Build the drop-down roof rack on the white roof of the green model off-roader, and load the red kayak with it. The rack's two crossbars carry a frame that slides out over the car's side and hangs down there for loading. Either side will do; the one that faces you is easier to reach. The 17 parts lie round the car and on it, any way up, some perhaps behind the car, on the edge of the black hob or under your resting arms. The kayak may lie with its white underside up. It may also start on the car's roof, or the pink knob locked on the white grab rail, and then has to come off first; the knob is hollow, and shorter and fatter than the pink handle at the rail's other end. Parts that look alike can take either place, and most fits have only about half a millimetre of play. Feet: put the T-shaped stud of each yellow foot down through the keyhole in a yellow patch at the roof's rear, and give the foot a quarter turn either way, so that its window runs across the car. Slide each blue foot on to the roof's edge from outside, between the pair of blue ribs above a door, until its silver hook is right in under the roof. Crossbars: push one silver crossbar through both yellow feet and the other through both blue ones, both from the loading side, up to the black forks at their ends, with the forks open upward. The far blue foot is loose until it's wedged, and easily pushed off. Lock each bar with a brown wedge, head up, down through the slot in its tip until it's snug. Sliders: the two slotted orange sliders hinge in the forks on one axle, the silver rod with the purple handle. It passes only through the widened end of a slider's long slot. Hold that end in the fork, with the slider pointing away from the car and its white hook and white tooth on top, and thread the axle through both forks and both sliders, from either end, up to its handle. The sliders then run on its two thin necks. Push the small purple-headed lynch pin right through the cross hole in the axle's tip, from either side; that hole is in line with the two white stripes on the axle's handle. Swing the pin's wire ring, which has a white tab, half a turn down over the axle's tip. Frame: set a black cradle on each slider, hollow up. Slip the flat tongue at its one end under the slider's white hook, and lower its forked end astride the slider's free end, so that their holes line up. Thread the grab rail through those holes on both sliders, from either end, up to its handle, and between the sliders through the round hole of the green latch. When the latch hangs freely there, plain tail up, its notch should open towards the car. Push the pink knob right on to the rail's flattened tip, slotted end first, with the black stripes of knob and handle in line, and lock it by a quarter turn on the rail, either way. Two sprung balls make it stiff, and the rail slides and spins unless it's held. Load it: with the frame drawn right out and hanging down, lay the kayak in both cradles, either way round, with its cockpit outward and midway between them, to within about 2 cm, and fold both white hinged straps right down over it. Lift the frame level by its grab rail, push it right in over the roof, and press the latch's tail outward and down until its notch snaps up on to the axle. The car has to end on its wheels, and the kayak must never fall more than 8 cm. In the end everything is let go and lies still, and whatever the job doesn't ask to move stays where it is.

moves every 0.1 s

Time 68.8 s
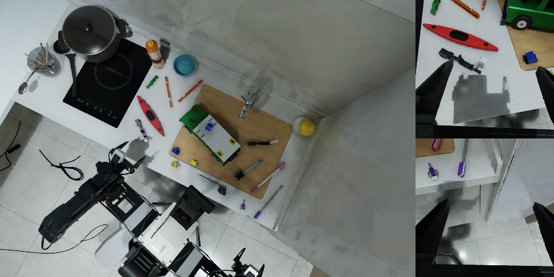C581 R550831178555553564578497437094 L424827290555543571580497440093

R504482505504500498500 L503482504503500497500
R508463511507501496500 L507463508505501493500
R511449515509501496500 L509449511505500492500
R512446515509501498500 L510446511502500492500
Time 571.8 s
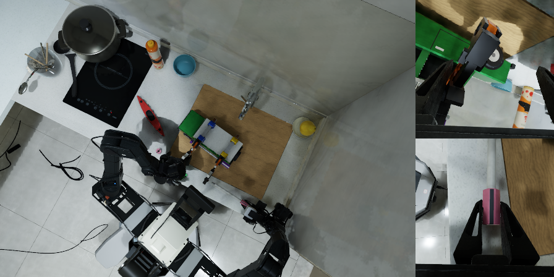C581 R543854232441562551553482583018 L472847287535576556406530517093

R494497502 L499501501
R494497502 L498501501
R494497502 L498501501
R496497502 L498501501
R498498501 L498501501
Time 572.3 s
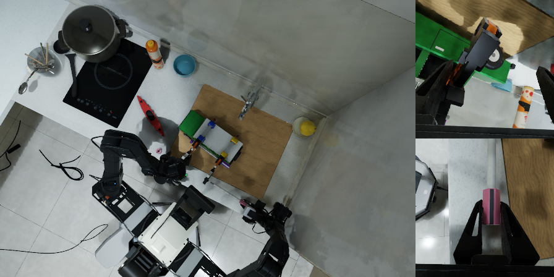C581 R542853232440562551552482584018 L472847287535576556406530517093

L498501501
L499501501
L498501501
L498501501
L499501501
L501501497
L503501492
L505502488
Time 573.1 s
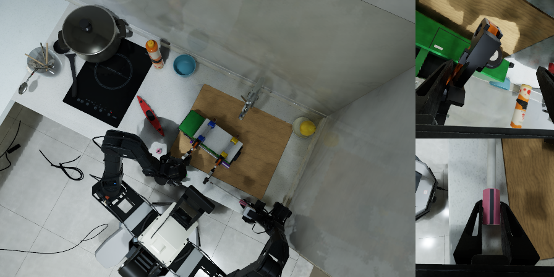C581 R542853233440562551552481584018 L471847286533575558406530515093

L507503484500503501500
L504502482496509504500
L500501481492514506500
L498497483491515505500
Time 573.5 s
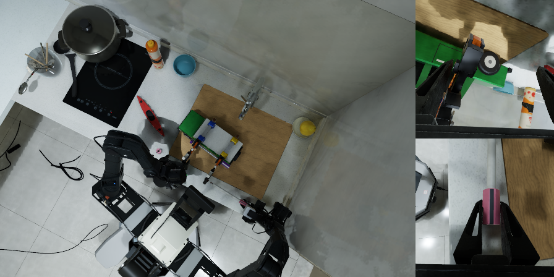C581 R542853233440562551551481584018 L469848282531580552405521524093

L498495484490514504500
L497495484490514504500
L498494484491514504500
L497495484491514505500
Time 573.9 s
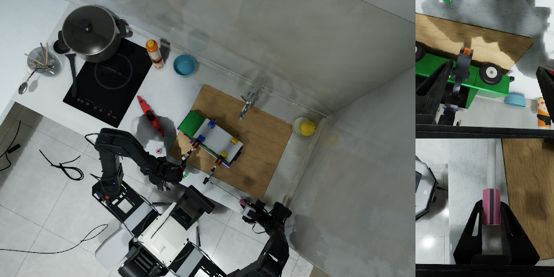C581 R542853233440562551551481584018 L465848277530588537409515538093

L497495485491514505500
L497495485491514505500
L497495485490513505500
L495496495492501499460
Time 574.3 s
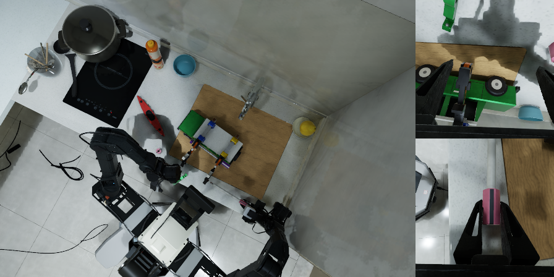C581 R542853233440562551551481584018 L461848273526594524415511551093

L492496506494488494460
L491497508494484492460
L495497507494484491460
L498498506494483491460
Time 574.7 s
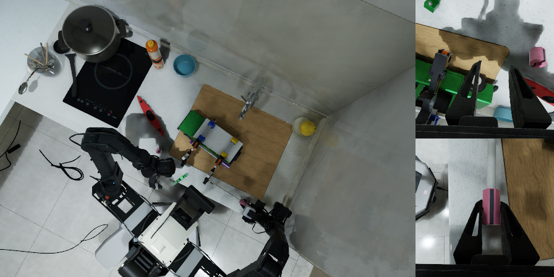C581 R542853233440562551551481584018 L456848278527593525406520528021

L499498506494483492471
L500498506494484492488
L501498506494484492500
L501498505495484491500
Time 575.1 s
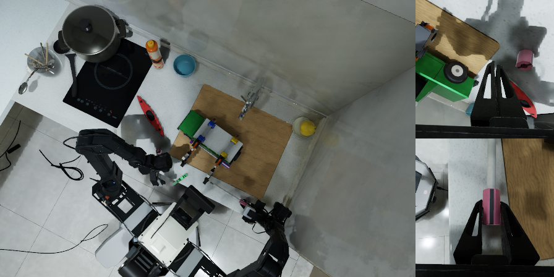C581 R542853233440562551551481584018 L453848282527592527404528502000

L502498505495484491500
L502498505494484491500
L504498506494484491500
L504498505495484491500
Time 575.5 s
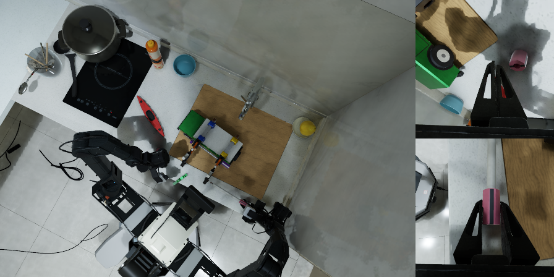C581 R542853233440562551551481584018 L452848285529592529409535479000

L504498505495485491500
L504498505495485491500
L504498505495484491500
L505498504495485491500
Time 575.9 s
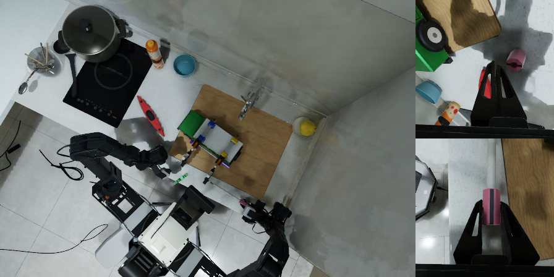C581 R542853233440562551551481584018 L451848288529590532421541454000

L506498505495485491500
L506498505495485490500
L506498505495485490500
L506499505495485490500
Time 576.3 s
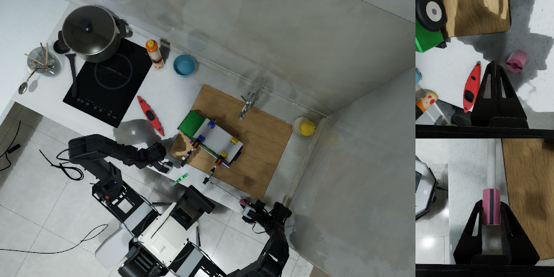C581 R542853233440562551551481584018 L450849292530589534442546432000

L507498505496485490500
L506499504496486490500
L507499504495486490500
L507499505495485490500
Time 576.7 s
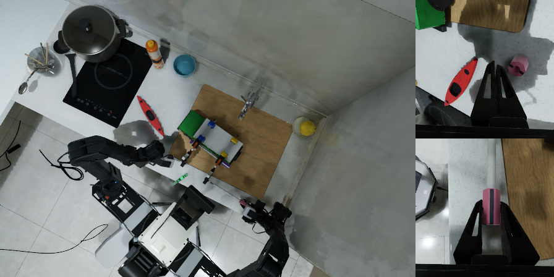C581 R542853233440562551551481584018 L449849294530588537463547420000

L508499505495486490500
L508499504495486490500
L507499504496486490500
L508500504496486490500
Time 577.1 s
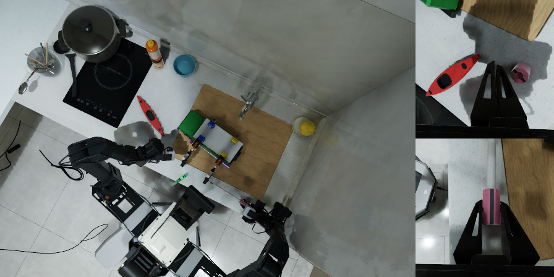C581 R542853233440562551551481584018 L449849298531586541494545411000

L508500504495486490500
L509500504495487490500
L509500504496487490500
L509500504496486490500
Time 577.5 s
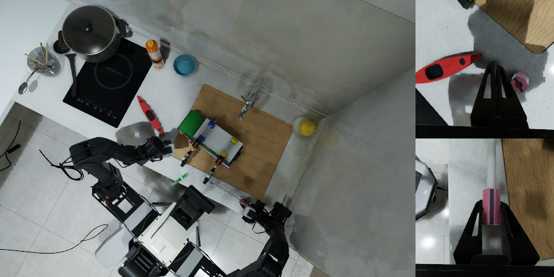C581 R542853233440562551551481584018 L450849300532584544517540410000

L509500504496486489500
L509500504496487489500
L509501504496487489500
L510500504496487489500
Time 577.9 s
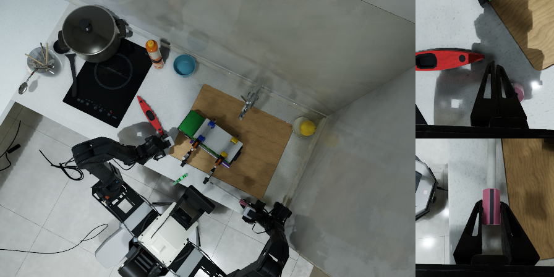C581 R542853233440562551551481584018 L450849303532582547543532416000

L510501503496487489500
L511500503496487489500
L511501503496487489500
L512500504496487489500
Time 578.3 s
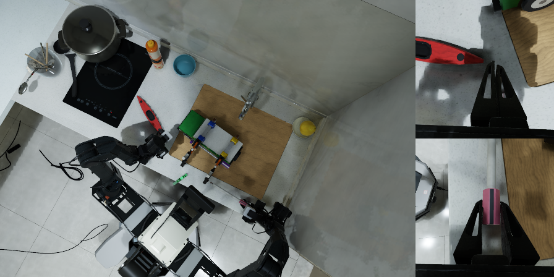C581 R542853233440562551551481584018 L451850305531580551568519429000

L511501503496488489500
L512500502496488488500
L513500502496488488500
L512500500497495492500
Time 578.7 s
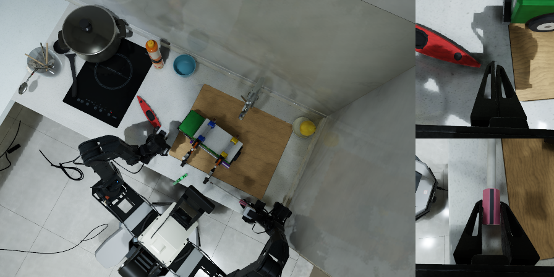C581 R542853233440562551551481584018 L453850307531578554583506444000

L510500498499501497500
L509499498499502498500
L509499497499502497500
L510499497499503497500
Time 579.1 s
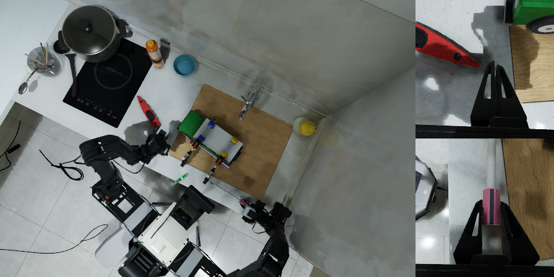C581 R542853233440562551551481584018 L453850307530578554584506445000

L510499497499503497500
L507499498
L505499499
L503499500
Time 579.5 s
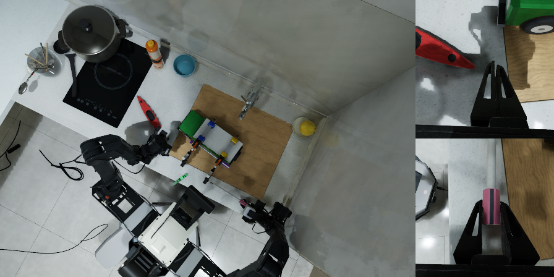C581 R542853233440562551551481584018 L455850307533578553583504444000

hold
hold
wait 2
L502500502499494496500
L504500504497487492500
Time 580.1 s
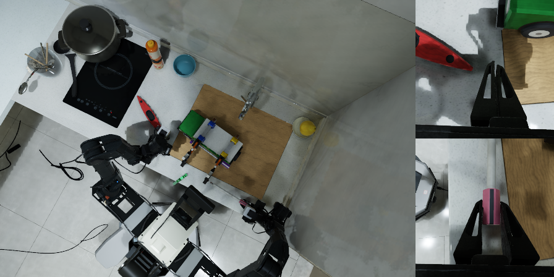C581 R542853233440562551551481584018 L455850307533577554586499449000

L506501504497485490500
L507502504497485490500
L507503502496485490500
L508503502496486490500
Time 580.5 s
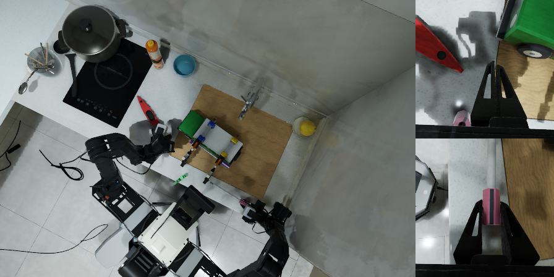C581 R542853233440562551551481584018 L458850309532575558594483470000

L510503502497486490500
L511503502497486490500
L513505502497489491500
L513506504498491494500
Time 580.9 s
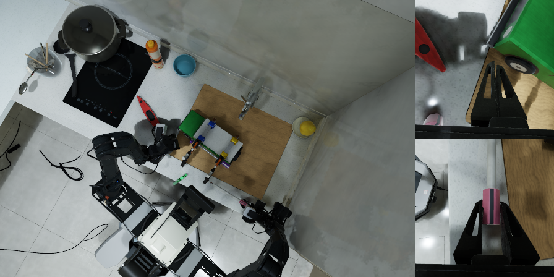C581 R542853233440562551551481584018 L462850310532572561594468489000

L511507504499493496500
L507506502499496497500
L503506502
L502505504
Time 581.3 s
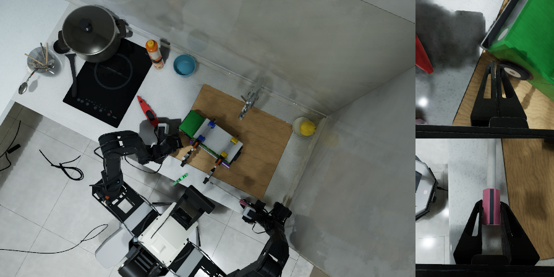C581 R542853233440562551551481584018 L465852311532572562593464493000

L502505506
L502505507
L501506507
L500504504
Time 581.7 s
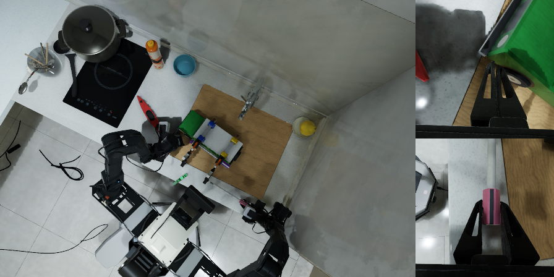C581 R542853233440562551551481584018 L466854313532572562593464494000

L499502502
hold
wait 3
L500501502500500501500
L500501504
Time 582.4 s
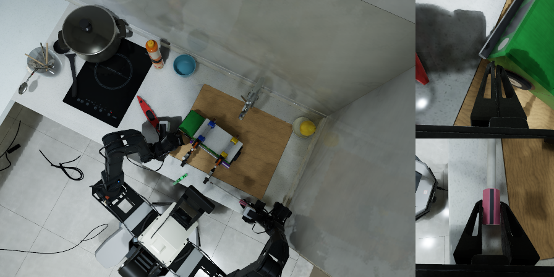C581 R542853233440562551551481584018 L467854314532572562593464494000

L501501505
L500501505
L501501505
L501501505
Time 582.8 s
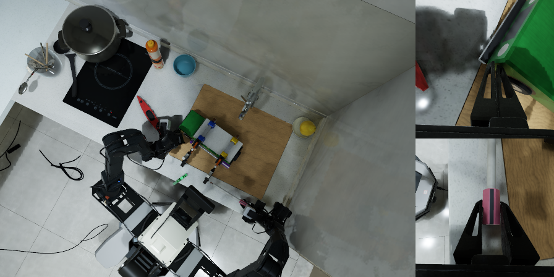C581 R542853233440562551551481584018 L467854316531572561594465494000

L501500506
L502499507
L503497509
L504496510
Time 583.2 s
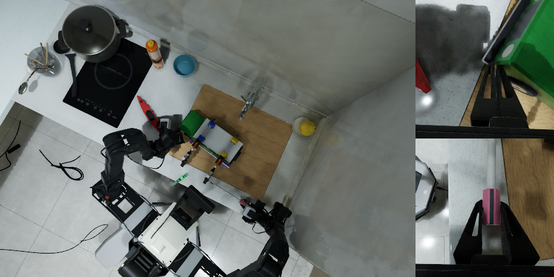C581 R542853233440562551551481584018 L466855317530574561594467494000

L505495510
L505496504
L506496502
L506496502
L506496502
L506496502
L506496502
L505496502
L505497502
L505497501
L505497501
L505497501
L505497501
L506496504
